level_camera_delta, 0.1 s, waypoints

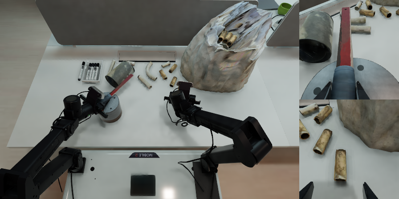R 178 784 495, 17 53 83, 98 -3 -18, 54. L -203 746 437, 55 42 73, 79 4 -62, 26. Camera 879, 1 86 51, 100 -1 0

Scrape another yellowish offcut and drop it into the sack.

R498525515503500501501 L503510492495502499474
